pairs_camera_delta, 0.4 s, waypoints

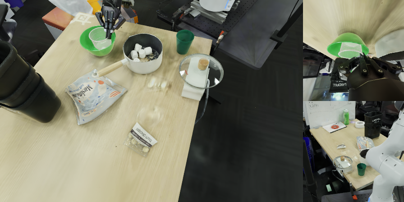R -183 -277 707, -18 93 31, 96 24 -14, 5. Camera 577, -1 -47 -88

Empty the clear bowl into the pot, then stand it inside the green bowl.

position x=-10 y=+11 z=+13 rotation rx=-0.3 ry=-0.5 rz=+0.6 grip=-5
